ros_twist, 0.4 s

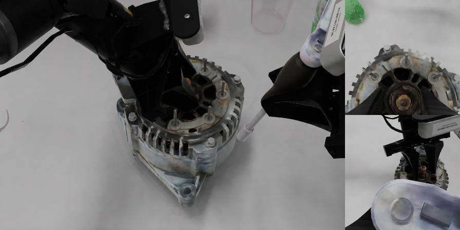R 314 -98 257, 23 78 -58, 96 -29 -1, 25. L 396 -7 150, 6 -57 -82, -100 -10 -1, 38. Camera 3 -2 703, 54 2 -84, 2 -100 -1

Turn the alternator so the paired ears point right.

right_twist: {linear: {x: -0.002, y: 0.025, z: -0.027}, angular: {x: 0.04, y: -0.02, z: 0.02}}
right_gripper: {position: 0.000}
left_twist: {linear: {x: 0.002, y: 0.000, z: -0.002}, angular: {x: -0.07, y: 0.01, z: -0.21}}
left_gripper: {position: 0.000}
